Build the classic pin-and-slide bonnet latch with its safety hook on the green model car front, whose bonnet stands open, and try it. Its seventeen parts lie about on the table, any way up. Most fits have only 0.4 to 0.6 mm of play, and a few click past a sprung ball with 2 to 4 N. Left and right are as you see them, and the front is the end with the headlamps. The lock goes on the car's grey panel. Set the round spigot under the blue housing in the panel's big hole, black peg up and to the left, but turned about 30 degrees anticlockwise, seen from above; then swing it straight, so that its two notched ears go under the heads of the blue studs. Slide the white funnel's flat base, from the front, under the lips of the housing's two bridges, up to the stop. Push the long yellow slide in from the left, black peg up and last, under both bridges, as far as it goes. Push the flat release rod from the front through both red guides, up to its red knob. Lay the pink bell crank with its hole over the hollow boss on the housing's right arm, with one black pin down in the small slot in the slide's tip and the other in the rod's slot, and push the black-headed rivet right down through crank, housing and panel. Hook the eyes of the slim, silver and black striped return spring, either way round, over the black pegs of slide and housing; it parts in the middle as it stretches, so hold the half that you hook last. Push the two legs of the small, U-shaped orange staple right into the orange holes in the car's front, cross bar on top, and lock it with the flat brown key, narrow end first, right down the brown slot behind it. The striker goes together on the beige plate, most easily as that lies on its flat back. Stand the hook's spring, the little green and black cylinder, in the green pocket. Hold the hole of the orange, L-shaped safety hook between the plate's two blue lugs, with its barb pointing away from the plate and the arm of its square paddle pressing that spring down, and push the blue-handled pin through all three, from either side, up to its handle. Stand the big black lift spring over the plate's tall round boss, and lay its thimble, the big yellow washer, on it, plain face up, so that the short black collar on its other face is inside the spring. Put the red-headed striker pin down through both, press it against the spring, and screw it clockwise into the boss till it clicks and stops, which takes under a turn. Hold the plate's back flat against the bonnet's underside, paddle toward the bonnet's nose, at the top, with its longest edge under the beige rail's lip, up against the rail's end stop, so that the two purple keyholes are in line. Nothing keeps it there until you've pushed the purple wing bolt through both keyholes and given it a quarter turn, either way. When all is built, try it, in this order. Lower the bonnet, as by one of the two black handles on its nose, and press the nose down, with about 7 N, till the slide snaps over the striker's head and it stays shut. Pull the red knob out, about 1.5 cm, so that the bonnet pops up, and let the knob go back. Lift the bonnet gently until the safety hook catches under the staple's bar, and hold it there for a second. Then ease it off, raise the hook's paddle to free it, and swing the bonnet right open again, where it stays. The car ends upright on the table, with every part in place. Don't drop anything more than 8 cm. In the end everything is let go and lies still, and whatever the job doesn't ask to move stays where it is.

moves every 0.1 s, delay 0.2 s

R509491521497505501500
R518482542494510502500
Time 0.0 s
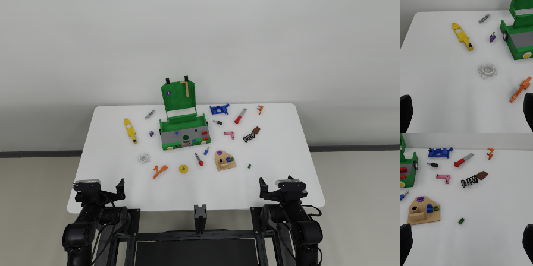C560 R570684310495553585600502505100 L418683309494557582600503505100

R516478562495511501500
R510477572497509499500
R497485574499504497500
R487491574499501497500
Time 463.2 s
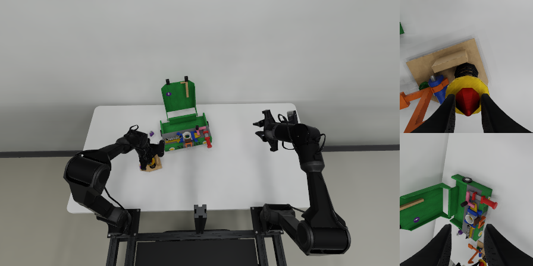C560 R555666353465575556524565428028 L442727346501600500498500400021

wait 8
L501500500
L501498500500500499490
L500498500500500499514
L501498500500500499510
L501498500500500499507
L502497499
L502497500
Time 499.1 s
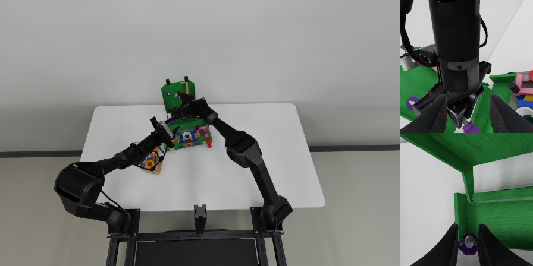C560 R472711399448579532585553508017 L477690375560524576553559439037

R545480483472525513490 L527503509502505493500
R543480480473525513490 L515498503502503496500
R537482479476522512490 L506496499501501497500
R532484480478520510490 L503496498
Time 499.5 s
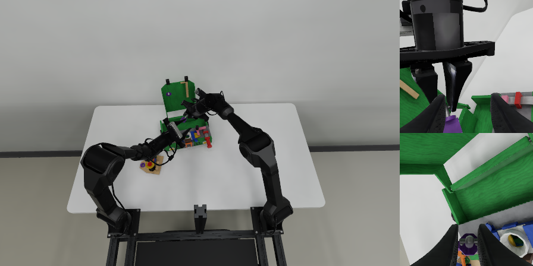C560 R487704395446581524574559468017 L488697379569518570553554435038

R525487482482516509490 L503496498
R520490484485513508490 L503496498
R512494489490508505490 L503497498
R506497493494504503490 L502498499
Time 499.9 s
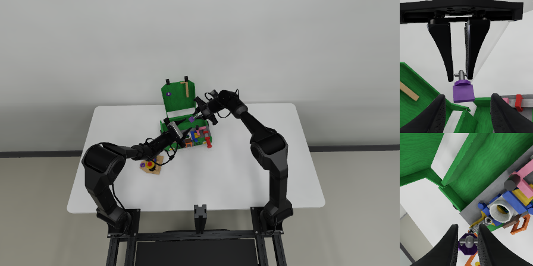C560 R497699390443580519558556441017 L489697379569517570553554435038

R503499495496502502490
R502499496498501501490
R502499497
R502499497
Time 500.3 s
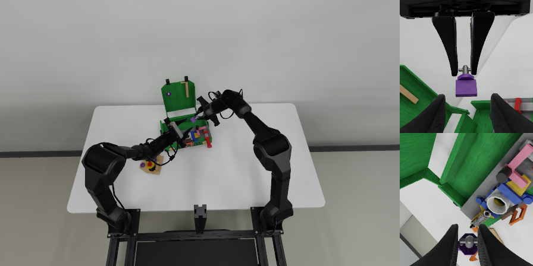C560 R499698389442579518554554436017 L489696378570516570553554435038

R502499498
R502500498
hold
hold
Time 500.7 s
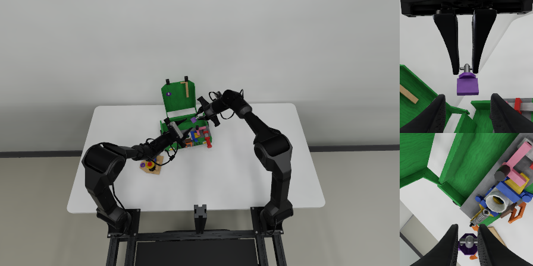C560 R500697388441579517553554435017 L489696378570516570553554435038

hold
hold
L503501503
L507502506
L509502509
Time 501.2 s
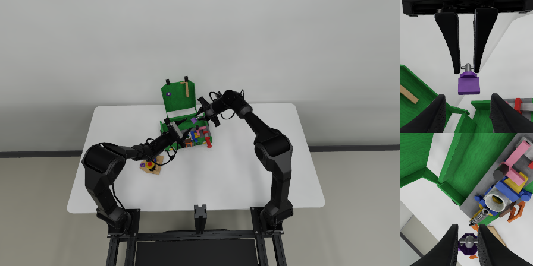C560 R500697388441579517553553434017 L490696378570516570553554435038

L509503510499500501500
L508505509
L507506508
L506506507
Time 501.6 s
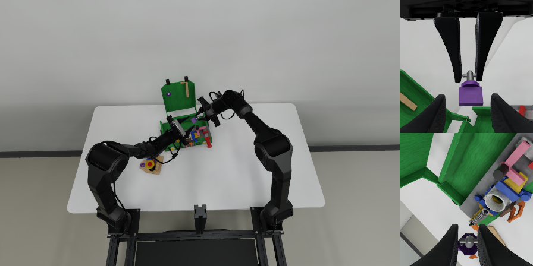C560 R500697388441579517553553434016 L493696381570514570554554435038

L506506506
L506506506498499501500
L505506506
L503505505
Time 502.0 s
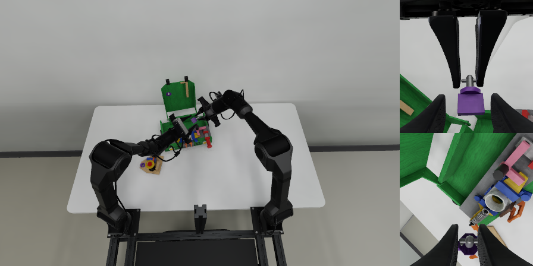C560 R500697388441579517553553434016 L495697384570515570554554435038

L501504503
L500504501
L500504500
L500504500
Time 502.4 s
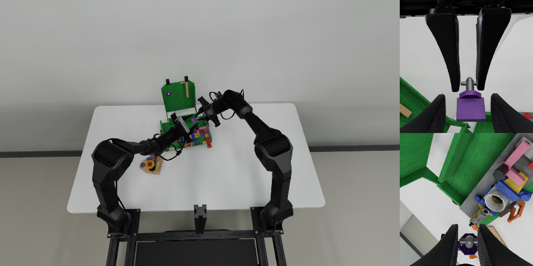C560 R500697388441579517553553434017 L496697385570515570554553435038

L500503500
hold
hold
hold
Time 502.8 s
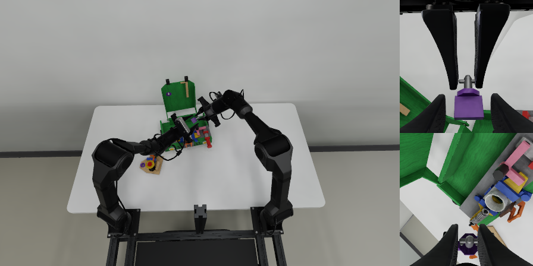C560 R500697388441579517553553434017 L496698385569517570554553434038

hold
L500500500500500501461
L500500500500500501461
L500499500500500500477
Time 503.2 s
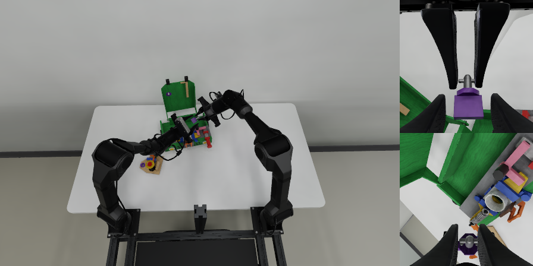C560 R500697388441579517553553434017 L496698385569517570554553434031

L500499500500500500478
L499499500500500500478
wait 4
R499500500500500500514
R499500500500500500510
R500500500500500500506
hold
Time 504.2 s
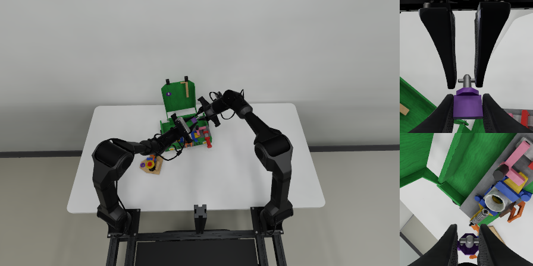C560 R500697388441579517553553434022 L496699385569517570553553434023

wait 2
R506491498
R513483496
R519476494
R522474493
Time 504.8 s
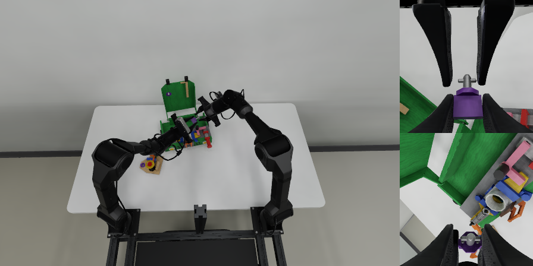C560 R500696388441579517553554435025 L496699385569518570554553434023

R520499501505499490500
R517522510512498482500
R515536517519496475500 L499499498
R511539519523494473500 L497499497
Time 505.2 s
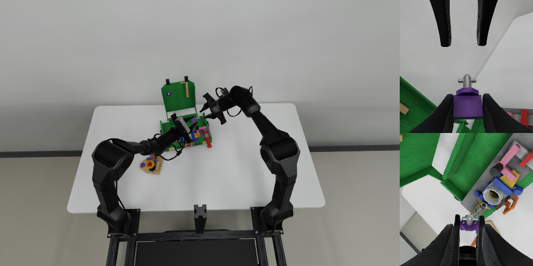C560 R506690387444580519555554436025 L496699385569518570554553434023

R506533519525490475500 L495499494
R502527519525487476500 L493500492
R495521517525484479508 L476497501497495505490
R489519515525481480508 L459494511494490510490
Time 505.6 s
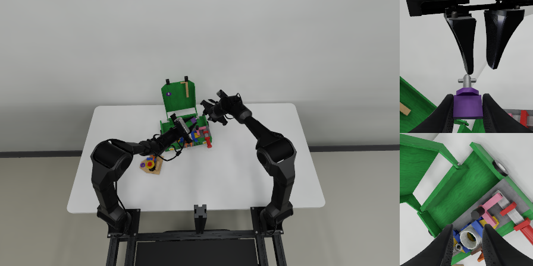C560 R510701392465586537574550455025 L496697384570517570554553434023

R481516510524478482509 L442492519491484515490
R476514506524476483506 L432493522488480518490
R470512500523474485508 L427491517486478517490
R466510496522472486506 L424488512486477516490
